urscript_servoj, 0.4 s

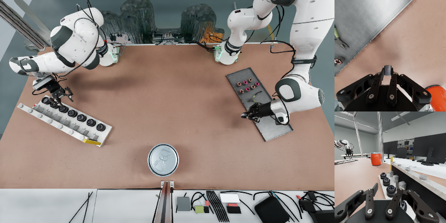R joints 31 72 -74 -144 129 45 -145, 476 -664 147, 72 65 -24, 67 -74 1, 61. L joints 0 21 9 -119 -32 127 -39, 551 534 111, -6 -39 -92, 95 -32 8, 25. Camera 818 25 943, -33 -2 -94, 0 100 -2
servoj([0.5325, 1.2592, -1.2985, -2.5072, 2.2469, 0.7922, -2.5231]) # right
rq_move(78) # right
servoj([-0.0072, 0.3653, 0.1508, -2.0777, -0.5612, 2.2243, -0.6884]) # left
rq_move(183) # left

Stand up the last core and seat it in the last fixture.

servoj([0.9019, 1.1365, -1.3763, -2.6744, 2.2507, 0.8804, -2.4805]) # right
rq_move(80) # right
servoj([-0.0629, 0.3404, 0.0616, -2.1257, -0.8547, 2.1124, -1.1038]) # left
rq_move(255) # left
